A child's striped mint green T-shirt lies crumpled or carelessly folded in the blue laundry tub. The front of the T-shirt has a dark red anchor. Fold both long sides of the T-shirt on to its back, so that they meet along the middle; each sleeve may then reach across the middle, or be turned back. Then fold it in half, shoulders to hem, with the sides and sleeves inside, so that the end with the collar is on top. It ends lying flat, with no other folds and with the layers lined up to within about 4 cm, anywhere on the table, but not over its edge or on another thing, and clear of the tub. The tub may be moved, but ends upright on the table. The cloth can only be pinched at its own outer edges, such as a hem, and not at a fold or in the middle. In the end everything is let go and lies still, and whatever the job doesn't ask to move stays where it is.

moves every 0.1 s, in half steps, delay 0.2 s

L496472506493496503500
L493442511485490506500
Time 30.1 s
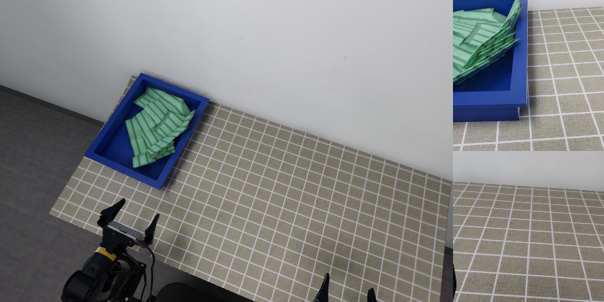C568 R576702247535522591594491467100 L441704291537533587592504460100

L493400537473482508500
L493376560465478509500
L496378591460476509500
L497392610458476507500
L493422629457476506500
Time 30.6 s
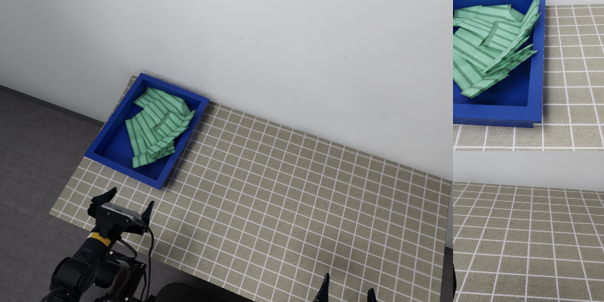C568 R576702247535522591594491467100 L439687298525548584595505468100

L489444639458476503500
L479472647460476500500
L472492652461476500500
L471508622468480499500
L477514592476486498500
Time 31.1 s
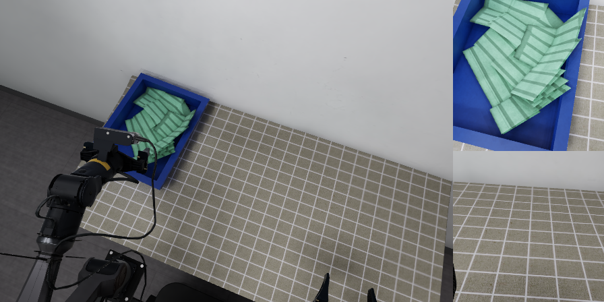C568 R576702247535522591594491467100 L437672328509572569599503484100

L486510548486492497500
L493504522493496498500
L500502504
hold
hold
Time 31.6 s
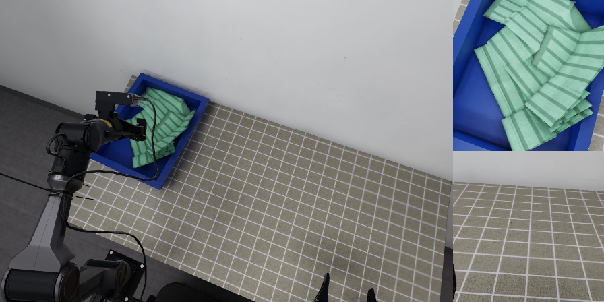C568 R576702247535522591594491467100 L433675343504580559600502491100

hold
L509508522498514507460
L516514543498532518460
L529532570496560534460
L538544590495578544467
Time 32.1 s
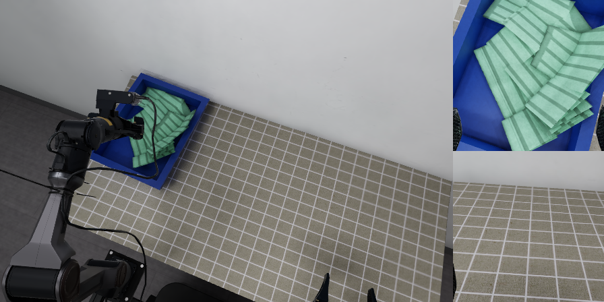C568 R576702247535522591594491467100 L433675345504581559599503488075

L548560597497592548481
L550568597498596550494
L552578592499598548500
L553584589501598547500
L555594584502600544500
